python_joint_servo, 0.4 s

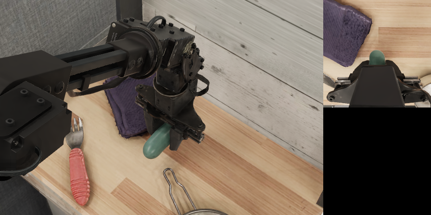R joints 8 18 16 2 56 6, 326 46 47, -2 1 -100, 1 -100 -1, 24. Camera 37 -189 596, 46 39 -80, 65 -76 0
arm.servo_j([0.143, 0.317, 0.275, 0.032, 0.976, 0.099])
arm.gripper.move(0.024)

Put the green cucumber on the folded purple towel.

arm.servo_j([0.152, 0.291, 0.270, 0.025, 0.976, 0.099])
arm.gripper.move(0.009)
